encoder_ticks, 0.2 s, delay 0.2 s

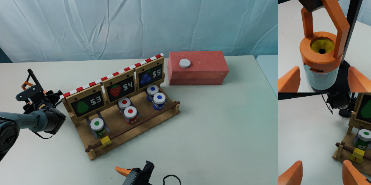R joints 85 78 -18 46 -40 -27, 126 15 173, 52 77 -38, 83 -55 3, 53. L joints -18 123 -56 -70 -50 27, 472 331 76, 71 55 -43, 62 -78 3, 62. Camera -13 -46 746, 59 -3 -80, -5 -100 0
3015,2931,1844,2571,1598,1745,53,1845,3448,1407,1248,1479,2354,62

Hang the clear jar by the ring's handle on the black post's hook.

3015,2931,1844,2571,1598,1745,54,1824,3424,1432,1218,1467,2368,63
